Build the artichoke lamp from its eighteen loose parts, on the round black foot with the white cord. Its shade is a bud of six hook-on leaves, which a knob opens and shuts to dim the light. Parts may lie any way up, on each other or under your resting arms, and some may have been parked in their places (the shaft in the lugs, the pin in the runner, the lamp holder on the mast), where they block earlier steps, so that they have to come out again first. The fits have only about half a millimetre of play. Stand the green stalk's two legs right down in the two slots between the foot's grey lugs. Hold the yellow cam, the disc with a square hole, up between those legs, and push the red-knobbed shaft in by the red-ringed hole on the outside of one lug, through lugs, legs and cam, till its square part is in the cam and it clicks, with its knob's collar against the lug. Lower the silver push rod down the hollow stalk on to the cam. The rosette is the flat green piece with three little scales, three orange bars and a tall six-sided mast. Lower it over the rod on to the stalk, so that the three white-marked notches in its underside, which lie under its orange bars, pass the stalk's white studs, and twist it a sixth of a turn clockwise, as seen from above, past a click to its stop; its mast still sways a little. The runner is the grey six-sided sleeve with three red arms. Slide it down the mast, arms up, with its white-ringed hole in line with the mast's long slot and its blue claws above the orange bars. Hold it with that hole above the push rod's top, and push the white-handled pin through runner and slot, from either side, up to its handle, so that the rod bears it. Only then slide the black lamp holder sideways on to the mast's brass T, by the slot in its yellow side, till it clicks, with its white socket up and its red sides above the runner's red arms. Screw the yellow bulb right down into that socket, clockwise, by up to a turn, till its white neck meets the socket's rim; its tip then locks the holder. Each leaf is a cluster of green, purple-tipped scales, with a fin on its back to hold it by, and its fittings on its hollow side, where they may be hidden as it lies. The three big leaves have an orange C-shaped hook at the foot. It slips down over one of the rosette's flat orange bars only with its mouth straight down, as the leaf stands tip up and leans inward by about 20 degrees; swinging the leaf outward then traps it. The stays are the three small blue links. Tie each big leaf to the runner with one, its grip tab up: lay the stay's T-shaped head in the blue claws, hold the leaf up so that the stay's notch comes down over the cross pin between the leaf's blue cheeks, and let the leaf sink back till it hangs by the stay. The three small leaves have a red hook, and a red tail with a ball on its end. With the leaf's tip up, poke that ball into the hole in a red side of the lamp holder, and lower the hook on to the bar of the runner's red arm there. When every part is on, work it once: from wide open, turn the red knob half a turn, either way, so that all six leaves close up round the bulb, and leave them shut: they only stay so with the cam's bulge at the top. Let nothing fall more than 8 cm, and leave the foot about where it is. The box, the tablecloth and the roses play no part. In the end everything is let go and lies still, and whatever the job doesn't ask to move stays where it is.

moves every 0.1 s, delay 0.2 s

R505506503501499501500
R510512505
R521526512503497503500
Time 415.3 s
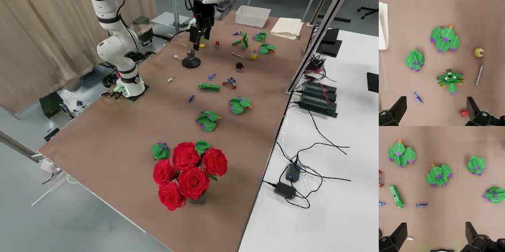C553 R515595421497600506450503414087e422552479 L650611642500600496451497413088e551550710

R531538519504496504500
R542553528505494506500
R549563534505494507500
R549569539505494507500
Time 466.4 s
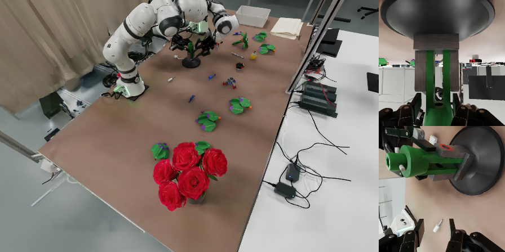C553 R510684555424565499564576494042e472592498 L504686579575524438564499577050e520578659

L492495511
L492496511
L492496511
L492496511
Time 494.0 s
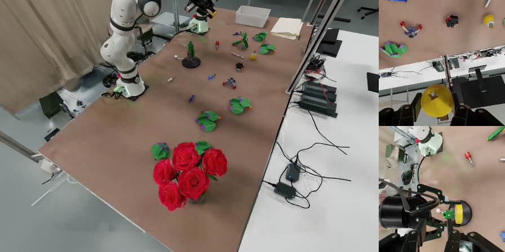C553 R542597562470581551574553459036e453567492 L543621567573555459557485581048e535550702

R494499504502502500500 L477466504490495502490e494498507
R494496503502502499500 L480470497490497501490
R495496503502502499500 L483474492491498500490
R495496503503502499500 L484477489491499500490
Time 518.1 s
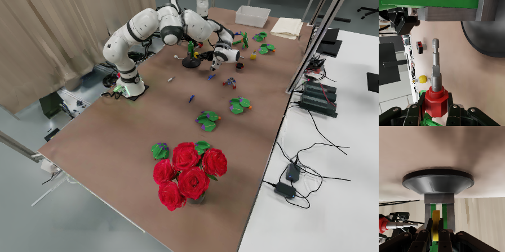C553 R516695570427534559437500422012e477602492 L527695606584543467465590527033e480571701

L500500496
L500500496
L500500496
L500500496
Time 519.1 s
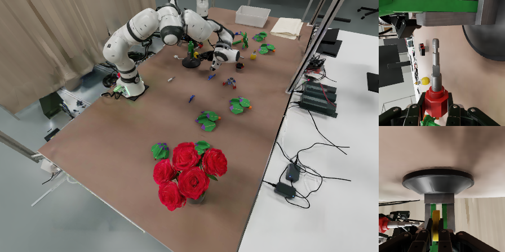C553 R516695570427534559437500422012e477602492 L527695605585541465467591526033e478572701

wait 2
R498500502 L499501498500500501490
R495500504 L497501496
R494500505 L497501496500499502490
R493499506500499501490 L498501497
R492498506
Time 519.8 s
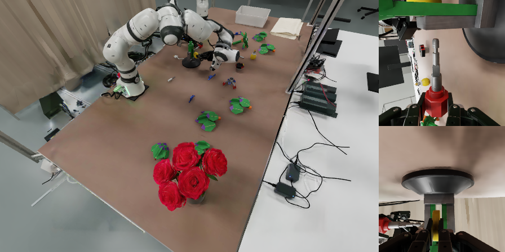C553 R515696570427534559437500422012e477602493 L526695604584541465467591526033e478573700

R494498506
R496499504 L500502501e505498495
R498499503 L500501502e504498495
R499499502
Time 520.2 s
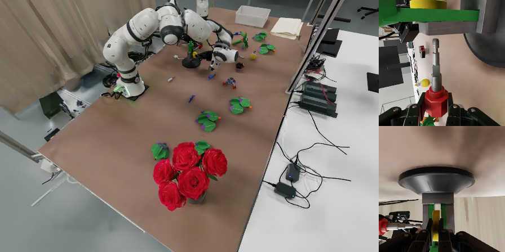C553 R513696572426533559438500422012e477602493 L526695603584541465466591526033e478573700

R500499502 L500498501
R500499502 L500498501
R500499502 L500498502
R500499502 L500498502
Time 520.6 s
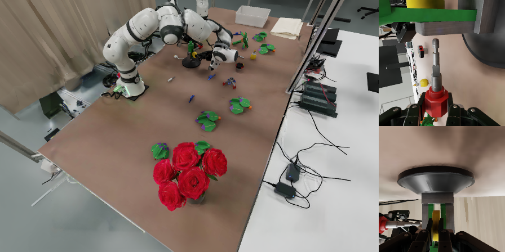C553 R513695572426533559438500422012e477601493 L526696603584542465466590526033e478573699

R500499502 L500498502
L500497502
L500497502
L500497502
L500497502
L500497502
L500497502
L500497502
L500498502
L500498502
L499499502
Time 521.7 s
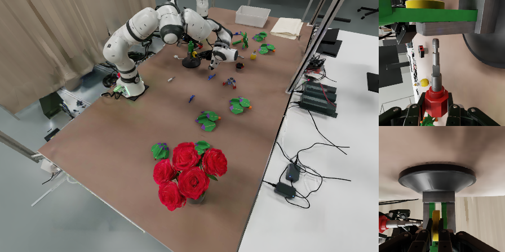C553 R513695572426533559438500422012e476601493 L526695603584541466466591526033e478573699

L499499502
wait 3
R498500502
R497500503
R495500504
R495500504
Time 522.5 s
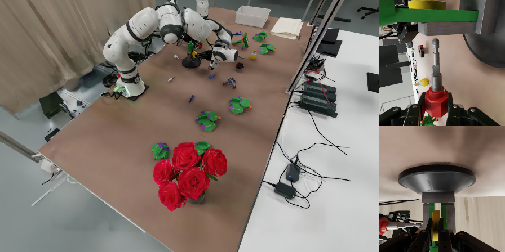C553 R512695572426533559438500422012e476601493 L526695603584542466466590526033e479572699

R494500505 L502501501
R494500506 L502501501
R496499504 L502501501
R498499503
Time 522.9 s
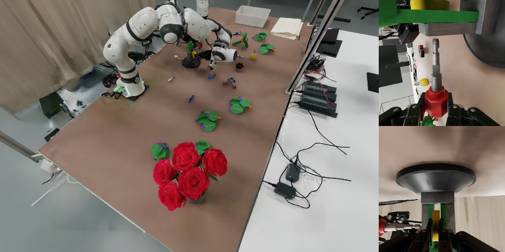C553 R511696573426533558438499422012e476600494 L526695603584542466466590526033e479572699

R499499502
R500499501
R497499503
R495499505
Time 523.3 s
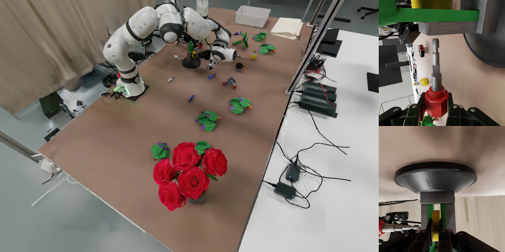C553 R510696574426533558438499422012e476600494 L526695603584542466466590526033e479572699

R495499505
R494499506
R493498507
R493498506
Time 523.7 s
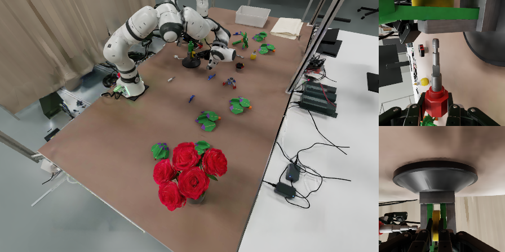C553 R509696575426533558438498422012e476599494 L526695604584542466466590526033e479572699

R494498506
R495498505
R497498504
R498498503
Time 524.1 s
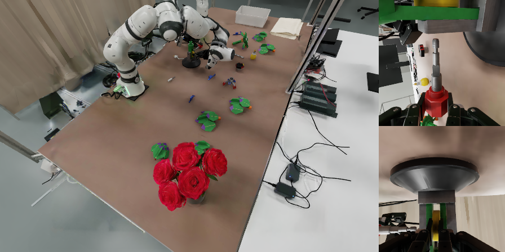C553 R507696576426533558437498422012e475598495 L526695604584542466466590526033e479572699

R499498502
R499498502
R499498502
R499498502
R499498502
R500498502
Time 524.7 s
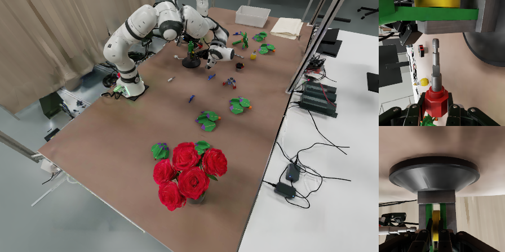C553 R507696577426534558438498422012e475597495 L526695604584542466466590526033e479572699

R500498501
R501498500
R501498500
hold
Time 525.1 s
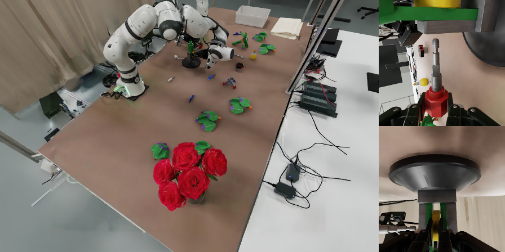C553 R507695577426533558438499422012e475597495 L526695604584542466466590526033e479572699

hold
hold
hold
hold
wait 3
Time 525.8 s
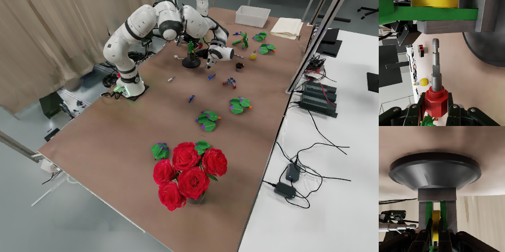C553 R507695577426533559438500422012e475597494 L526695604584542466466590526033e479572699

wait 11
R501502500
R502502500
R502502500
R502502500
R502502500
R502502500
R502502500
R502502500
R502502500
R502502500
R502502500
R502502500
R502502500
R502502500
R502502500
R501502501
R501502501
hold
hold
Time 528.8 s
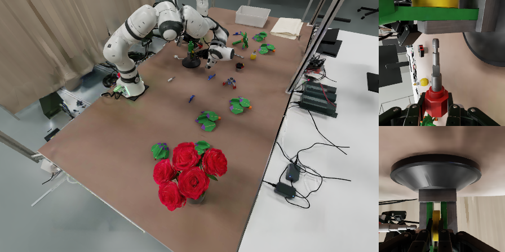C553 R507695577426533559438500422012e475597494 L526695604584542466466590526033e479572699

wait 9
R498499501
R498498501
R498498501
R498498501
R498498501
R498498501
R498498501
R498498501
R498498501
R498498501
R498498501
R499498500
R499498500
R499498499
R499498499
R499498499
R499498499
R499498499
R499498499
R499498499
R499498499
R499498499
R499498499
R499498499
R499498499
R499498499
R499498499
R499498499
hold
hold
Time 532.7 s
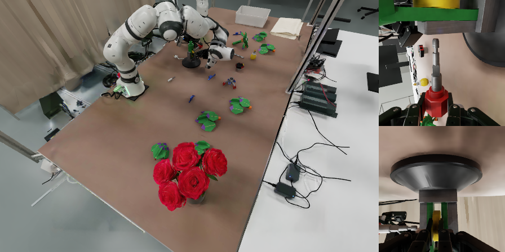C553 R507695577426533558438500422012e475598495 L526695604584542466466590526033e479572699

hold
hold
hold
hold
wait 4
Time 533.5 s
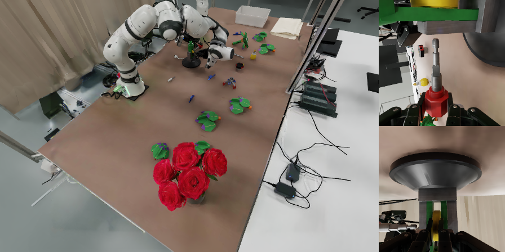C553 R507695577426533559437500422012e475597495 L526695604584542466466590526033e479572699

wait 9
R501502500
R501502500
R501502500
R501502500
R501502500
R501502500
R501502500
R501502500
R501502500
R501502500
R501502500
R501502500
R501502500
R501502500
hold
hold
L497500497
L494500493
L492500491
L490500489
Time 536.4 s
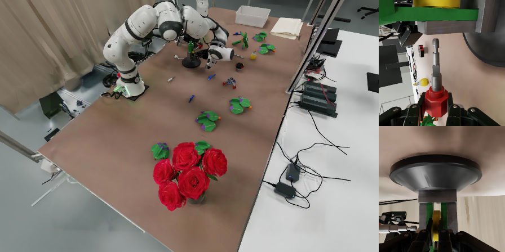C553 R507696577426533559437500422012e475598494 L526695603584542466466590526033e479572699

L490501488
L491502489
L491503489
L492503489
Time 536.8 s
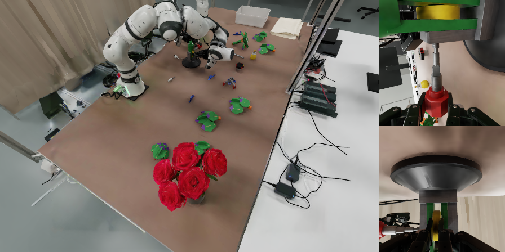C553 R507696577426533559437500422012e475598494 L524694601583542464466590527033e479572699

L493504490
L495504491
L496505493
L497505494
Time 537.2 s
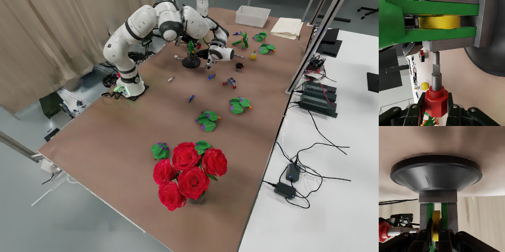C553 R507696577426533559437500422012e475598494 L523694600583543464465590527033e479572699

L497505494
L497505494
L497505495
L499504496
L500504497
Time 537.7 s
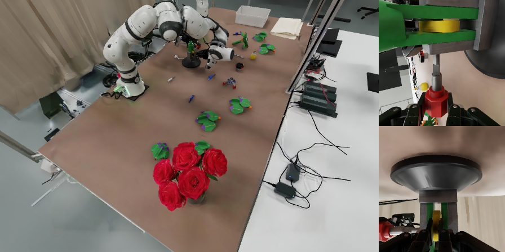C553 R507696577426533559437500422012e475598494 L522694599583543465465590527033e478573698

L501503500
L501502501
hold
hold
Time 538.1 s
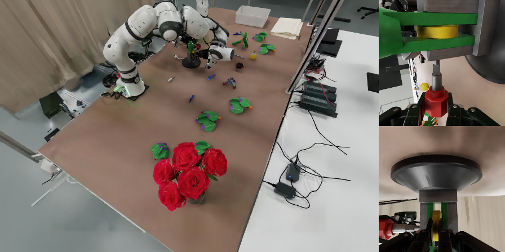C553 R507695577426533559438500422012e475598494 L522695598584542465466590526033e477574697

hold
hold
hold
hold
hold
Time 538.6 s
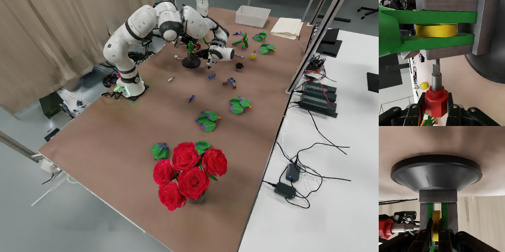C553 R507696577426533559438500422012e475598495 L522695599584542466466590526033e477575697

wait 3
L499500498
L497500496
L496500495
L496500494
L496500494
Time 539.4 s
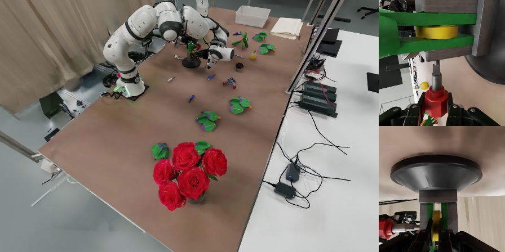C553 R507696577426533559438500422012e475598495 L521695598584542466466590526033e477575697

L495500493
L495500493
L495500494
L495500494
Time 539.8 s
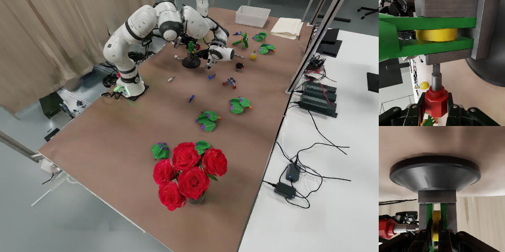C553 R507696577426533558438499422012e475598495 L521695598585542467466590526033e477576696

L496500494
L496500494
L496500494
L495500494
L495500494
L495500494
L495500494
L495500494
L495500494
L495500494
L495500494
L495500494
L495500494
L495500494
L495500494
L495500494
L495500494
L495500494
L495500494
L495500494
L495500494
L495500494
L495500494
L495500494
L495500494
L496500496
L497500497
L497500497498501499490
L497501497496501496490
L498501496494501493490
L499501495491501491490
L498500495493502495490
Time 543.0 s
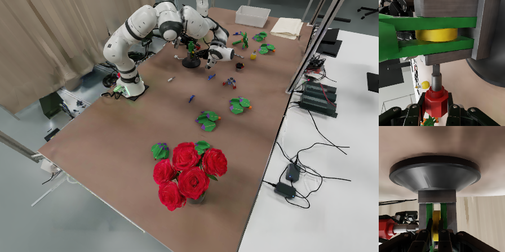C553 R507696577426533558438499422012e475598495 L521695598586538467469592525033e475578696

L498498496496502498490
L496497497501502505490
L494496498504502510490
L492497499507502514490
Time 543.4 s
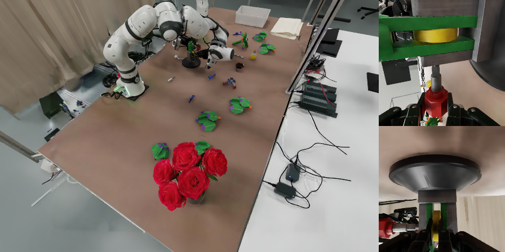C553 R507696577426533558438499422012e475598495 L522696597588534466473594522033e473580696

L491498500510502517490
L492500500509502517490
L492501499508502516490
L494501498503503511490
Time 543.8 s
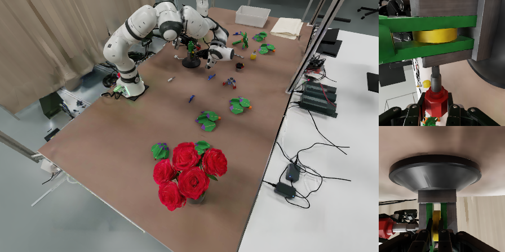C553 R507696577426533558438499422012e475598495 L522696597585543470466589529033e476577695

L495500497499503506490
L495498497495503500490
L495495497492503495490
L495495497490503493490
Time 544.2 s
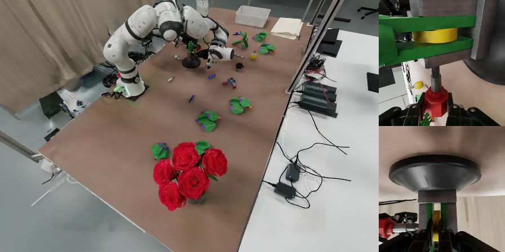C553 R507696577426533558438499422012e475598495 L522696597583549472460586532033e480574694

L494494498490503491490
L493495497493504494490
L493496496496504498490
L494496496498504501490e504495502
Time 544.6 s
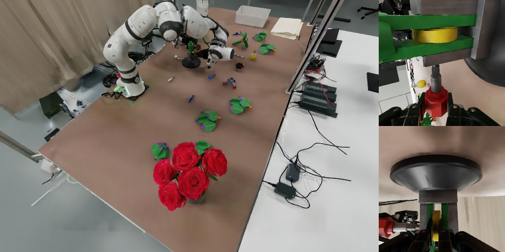C553 R507696577426533558438499422012e475598495 L522696598585542470465590527033e477576695

L494496496498503502490e507492501
L494496496498503502490
L494497497498503502490
L494497497498503502490
L494497497498503502490
L494497497498503502490
L494497497498503502490
L494497497498503502490
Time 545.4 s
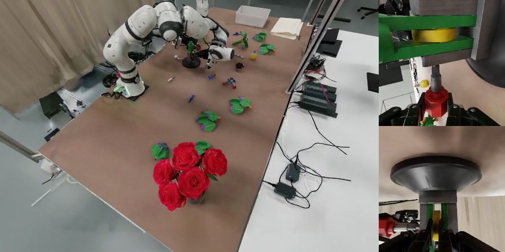C553 R507696577426533559438499422012e475598494 L522696598586541469466590527033e476577695

L494497498498503502490
L493497498498503503490
L493497498498503503490
L493497498498503503490
L492497496498503503490
L490497494498503503490
L490497494498503503490
L490497494498503503490
L490497494498503503490
L490497494498503503490
L490497494498503503490
L490497494498503503490
L490497494498503503490
L490497494498503503490
L490497495498503503490
L490497495498503503490
L490497495498503503490
L491497495498503503490
L491497495498503503490
L494497498498503503490
L497497502498503503490
L500497506498503503490
L503497510498502503490
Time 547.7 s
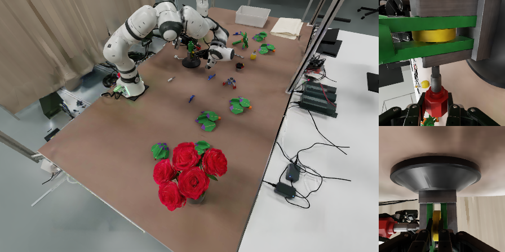C553 R507696577426533559437499422012e475598494 L522696597586541468467590527033e476577695

L502498510498502503490
L504497514499501503490
L506497516499501503490
L507497518499501503490
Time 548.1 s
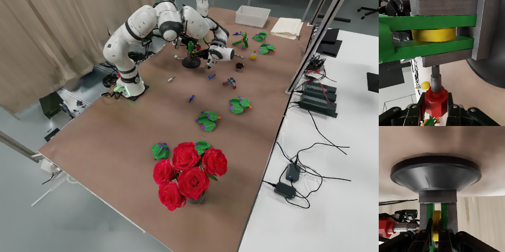C553 R507696577426533559437500422012e475598494 L522696597585540467467591527033e476576695

L509497520499501503490
L511497522
L514497524
L514497523
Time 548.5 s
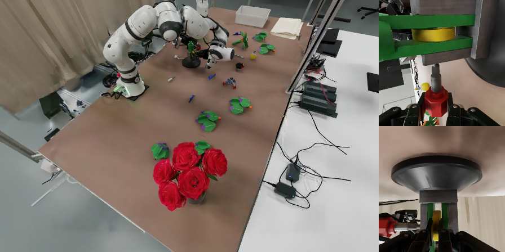C553 R507696577426533559437500422012e475598494 L522696598584541466467590527033e477575696

L513497521
L511497519
L510497518
L509497517
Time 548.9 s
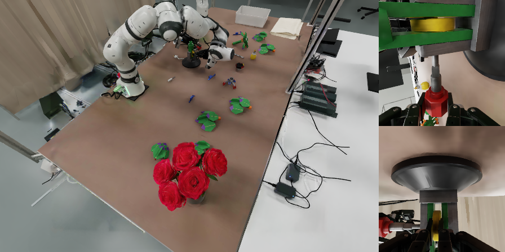C553 R507696577426533559437500422012e475598494 L524696600584541465467590527033e478574696

L509497516
L508498514
L508498513
L508499513
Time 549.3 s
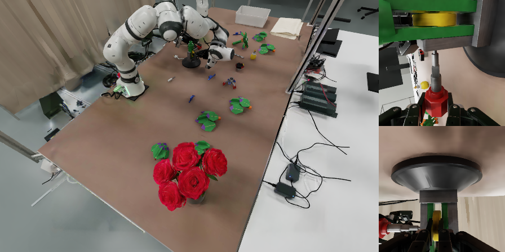C553 R507696577426533559437500422012e475598494 L524695600584542465466590527033e479573697

L508499513
L508499512
L508499512
L508499512
L508499512
L508499512
L507499511
L505499508
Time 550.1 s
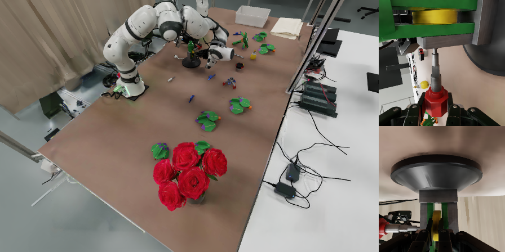C553 R507696577426533559438500422012e475598495 L525695602584542465466590527033e479573697

L502499504
hold
hold
L500499498
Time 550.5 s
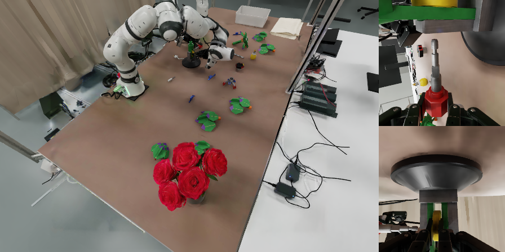C553 R507696577426533559438499422012e475598495 L526695604584543466465590527033e480571698

L500500498
L500500498
L500500498
L500500498
L500500498
L500500498
L500500498
L497500495500499499490
L495500492500498499490
L492500489501497499490
L492500489501496498490
L494502491502496498490
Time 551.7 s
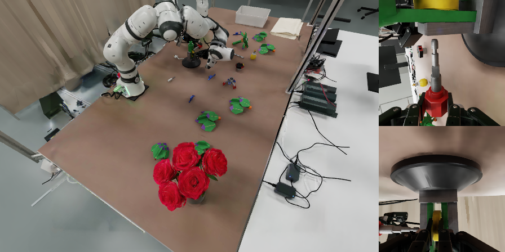C553 R507696577426533559437499422012e475598495 L525695603583543465464590526033e481571698

L492504489503496497490
L490504487503497497490
L489504485503497497490
L489505485503498498490
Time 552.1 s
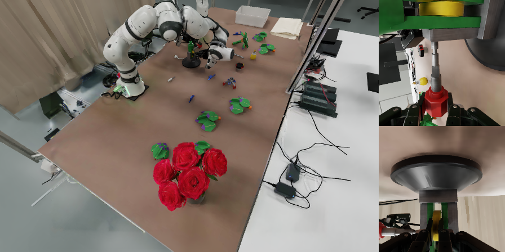C553 R507696577426533559437499422012e475598495 L525694603585543469464590525033e480571697

L489505486
L489505486
L489505487
L489505487
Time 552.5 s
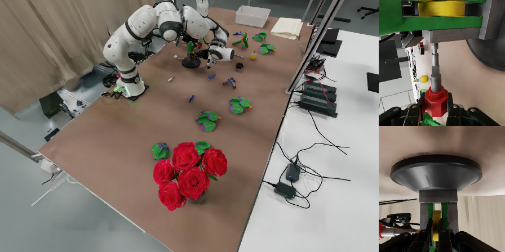C553 R507696577426533559438499422012e475598495 L525694602586542471464590525033e480572696

L489505487
L489505487
L488505487
L488505487
L488504487
L491503491
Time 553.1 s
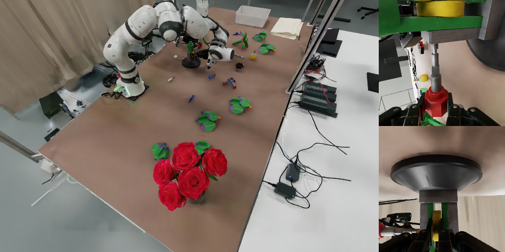C553 R507696577426533559438499422012e475598495 L524694601586542472465590526033e479573696

L496504496
L500504500
L501504502
L502504503
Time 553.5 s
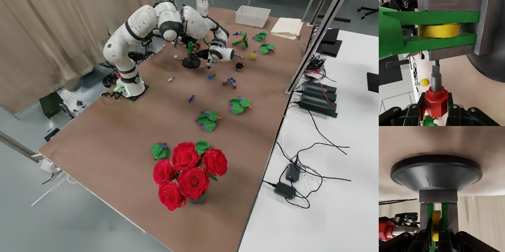C553 R507696577426533559438499422012e475598495 L521694598586542470465590526033e478574695

L502504503
L502504503
L502504503
L501503503
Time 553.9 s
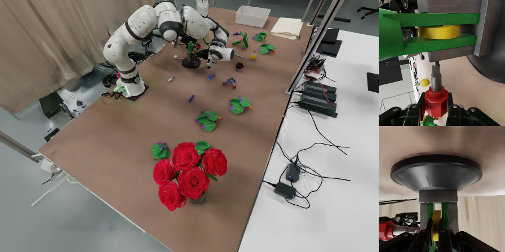C553 R507696577426533559438499422012e475598495 L521694598586542470465590526033e478575695

L501502502
hold
hold
hold
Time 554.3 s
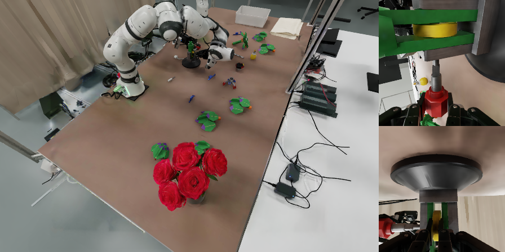C553 R507696577426533559438500422012e475598495 L522695599586542471465590527033e478575695

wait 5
L499499499
L497499497
L496499496
L495499494
L496499494
L496499493
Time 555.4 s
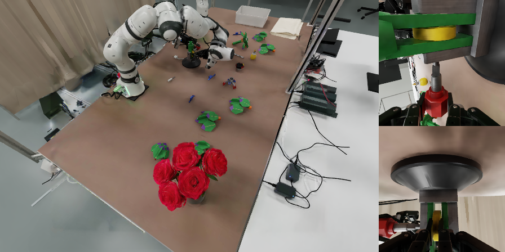C553 R507696577426533559438500422012e475598495 L521695598586543471465590527033e477576695

L496499493
L496499493
L496499493
L496499493
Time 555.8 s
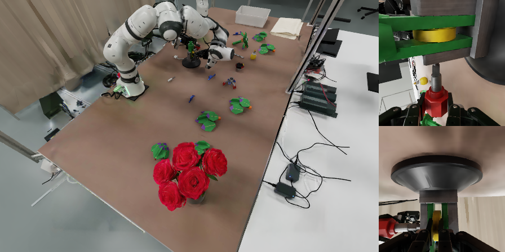C553 R507696577426534559438500422012e475598495 L521695598586542472465590527033e477576694

L496499493
L496499493
L496499493
L496499494
